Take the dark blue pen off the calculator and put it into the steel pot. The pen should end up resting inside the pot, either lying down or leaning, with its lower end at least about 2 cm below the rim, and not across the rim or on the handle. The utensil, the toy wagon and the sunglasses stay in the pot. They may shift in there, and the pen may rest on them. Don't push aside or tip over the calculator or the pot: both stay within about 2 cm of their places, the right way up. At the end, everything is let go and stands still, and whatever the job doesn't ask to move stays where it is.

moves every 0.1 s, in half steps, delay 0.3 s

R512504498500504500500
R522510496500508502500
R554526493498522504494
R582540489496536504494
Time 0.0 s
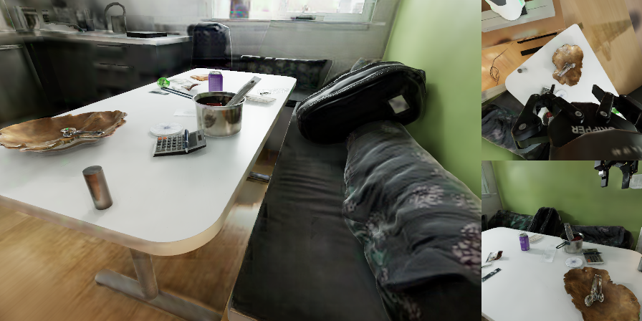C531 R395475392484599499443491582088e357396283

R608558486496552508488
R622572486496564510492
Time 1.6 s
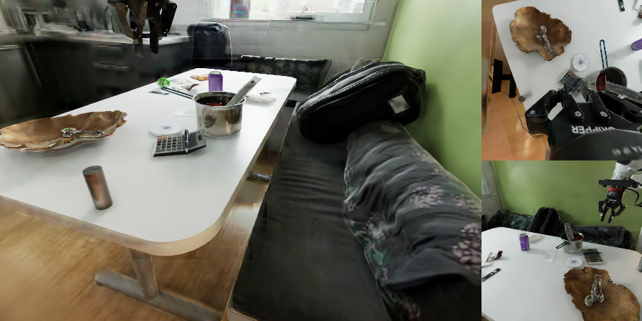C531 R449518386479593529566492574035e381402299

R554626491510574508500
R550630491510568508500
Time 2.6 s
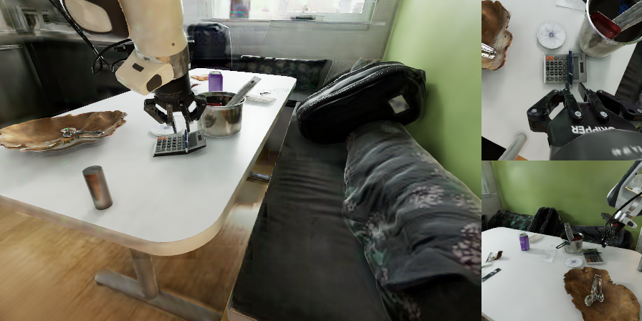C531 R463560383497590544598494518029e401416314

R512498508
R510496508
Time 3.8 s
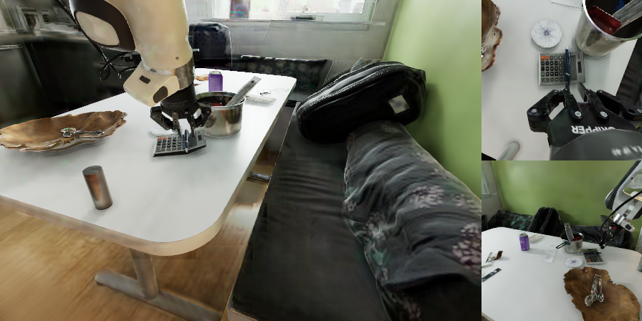C531 R465562384498589546598493517029e404419315

hold
R498502502
R496506504
R490518512
R486530518500496500500
R488540516
R492544514
R498542508
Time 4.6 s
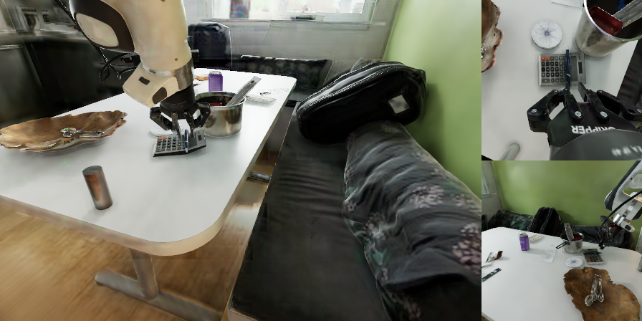C531 R464563385498589546598493517029e404420316

R502538506
R504530504
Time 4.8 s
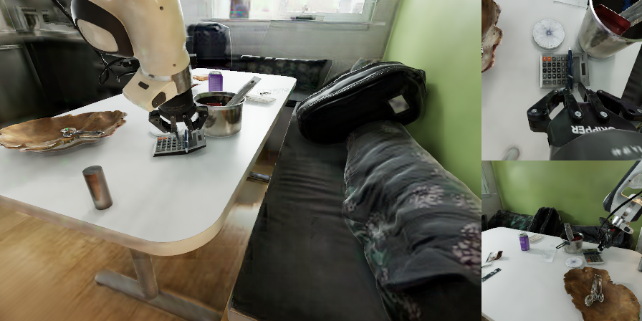C531 R462566386498589546598493518029e405421317

R506522502
R506514502
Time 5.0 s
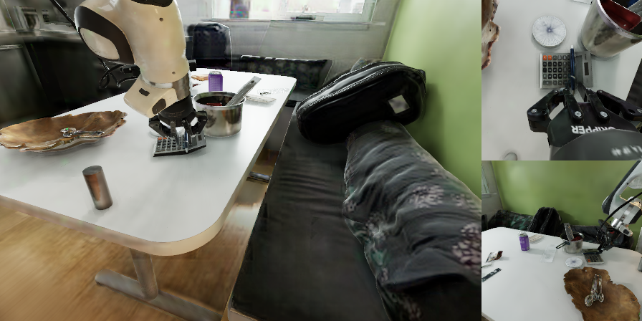C531 R462570387497589546598493518029e407423318

R504510502
R504504502
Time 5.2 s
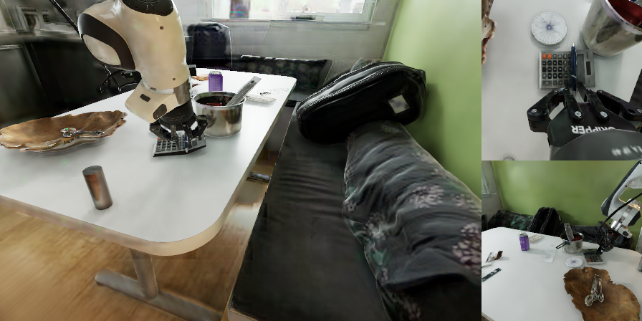C531 R462572387497589545598493518029e408425319

R502504500
R500504500
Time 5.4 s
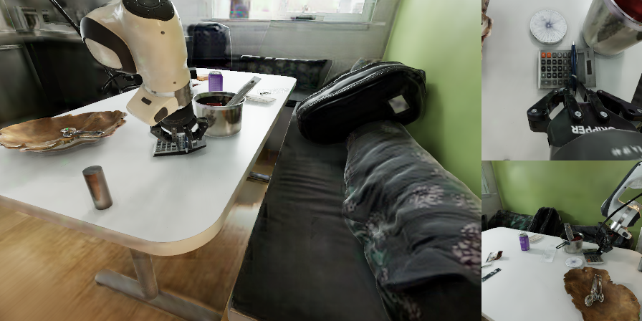C531 R462572387498589546598493518029e408425319

R500504500
R500504500
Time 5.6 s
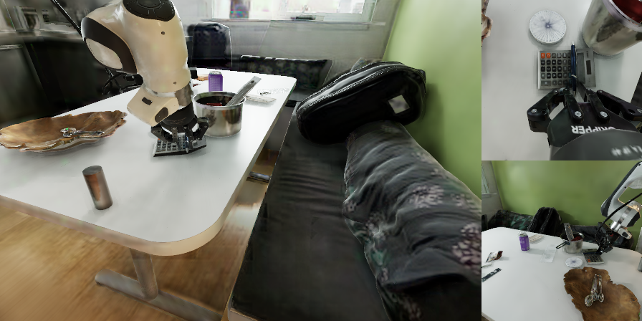C531 R463572387498589546598493518029e408425319

R500504500
R500504500
R500504500
R500504500
R500504500
R500504500
R500504500500500500471
R500504500500500500471
R500506498500500500475
R500506496500500500486
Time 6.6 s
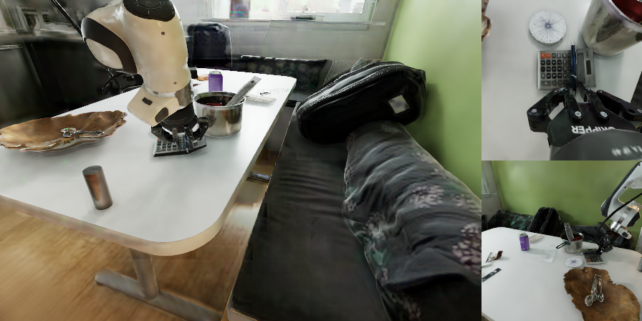C531 R463572387498589546598493518019e408425319

R502504496500500500490
R502504496498500500490
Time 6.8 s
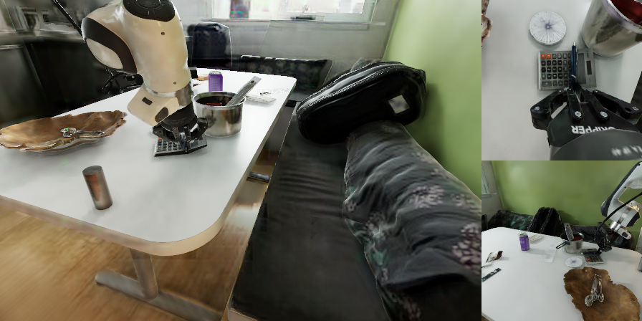C531 R462572387498589546598493518010e409425319

R502504496498500500490
R502504496
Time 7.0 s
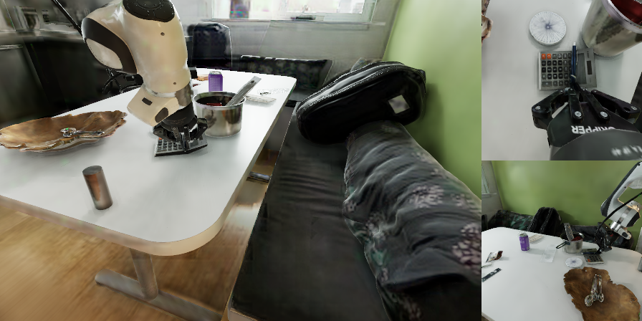C531 R462572387498589546598493518010e409425319

R502504496
R502504496
R502504496
R500494496
R500484494
R502458494496498500490
R502432494492494500490
R508394498482486498490
R508360504472478498490
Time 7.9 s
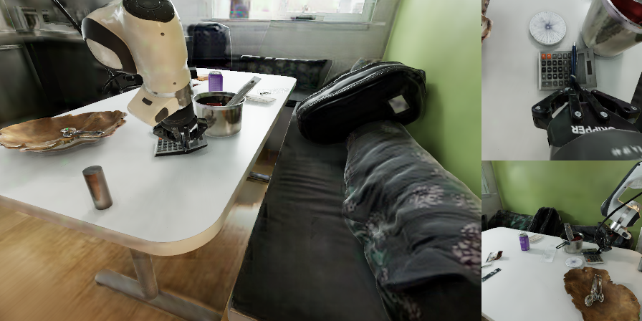C531 R463572387498589546598493519009e408425318

R508336512462470493490
R508326518454464491490
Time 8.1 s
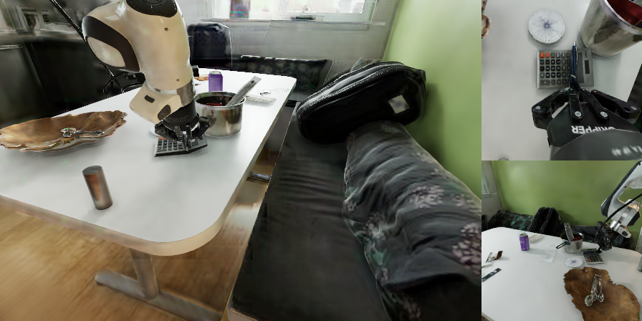C531 R465569387498590543597492522009e406424319

R512330524448462485490
R520342528444462481490
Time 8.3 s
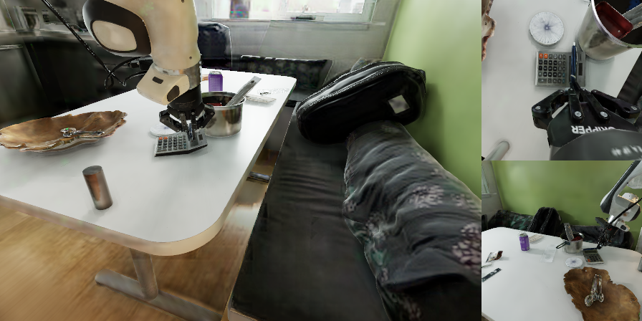C531 R468560389497593536595492531009e401420319

R527360536444462475490
R533374544442460471490
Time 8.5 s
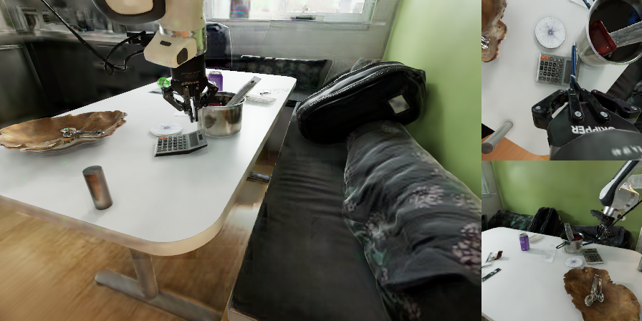C531 R469547392497597524590492543009e396416319

R539388555444460465490
R545398565445460461490
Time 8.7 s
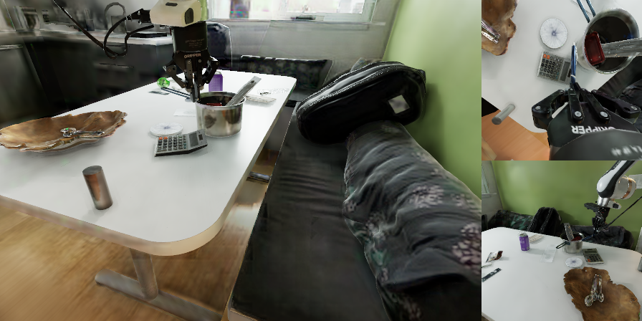C531 R470537396501599512584493554009e392415320

R547410577447460455490
R549418585449460451490
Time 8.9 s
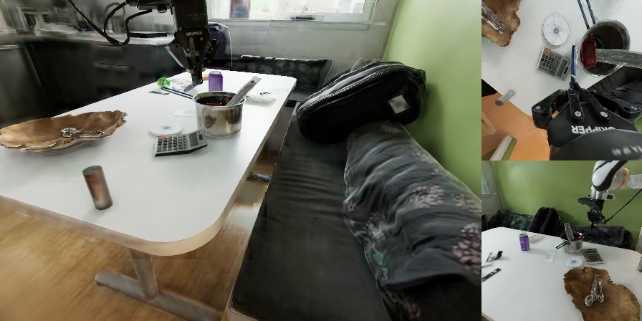C531 R472528401507600501575494566009e390416322

R549428593453460445490
R549434599455458441490
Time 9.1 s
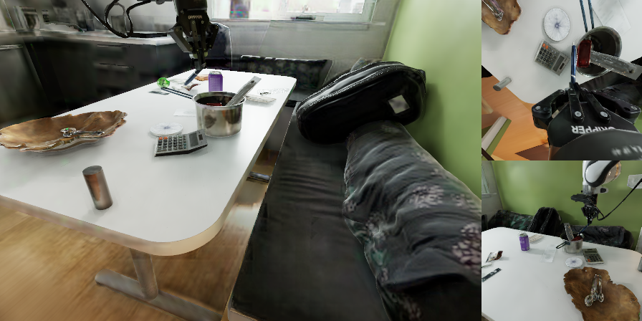C531 R474522407517598491566496575009e389418327

R549444599461460439490
R547452599465460439490
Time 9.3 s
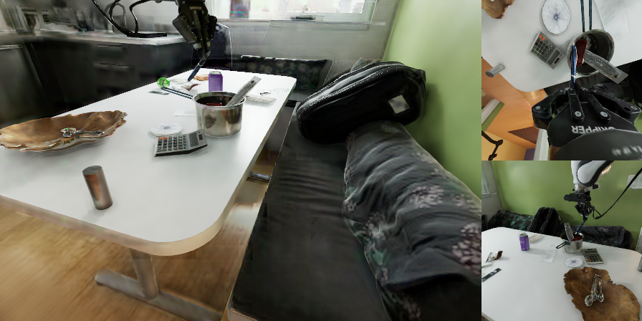C531 R476517417534593483552497585009e387424334

R547462589473466444490
R549468583477470448490
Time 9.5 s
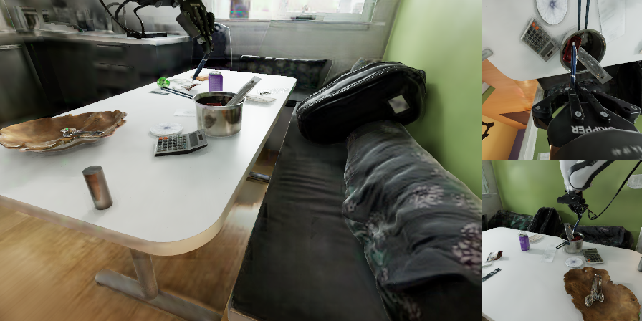C531 R478515425548586480541498591009e385429339

R549472573485476458490
R549474565491482464490
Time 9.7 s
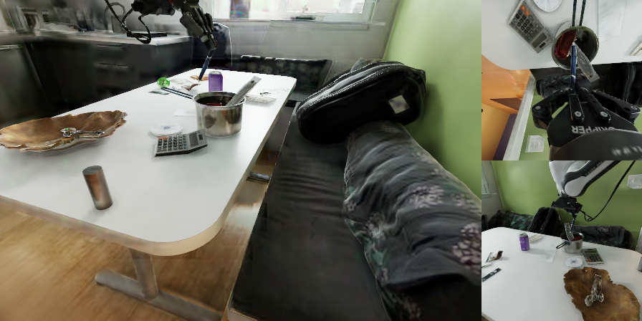C531 R480516432559578480532500595009e383435344

R545470549494490472490
R542466535496494480490
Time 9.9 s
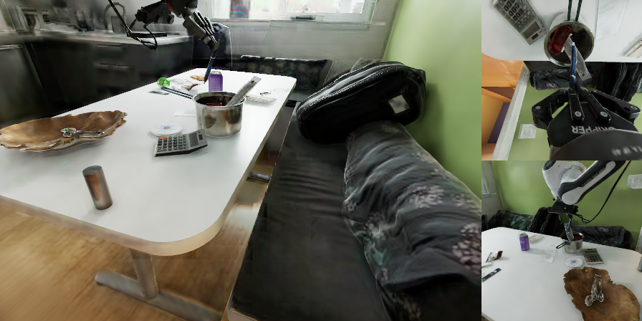C531 R481517436565573481527501596009e383438346

R532460522498498484490
R524456512498498486490
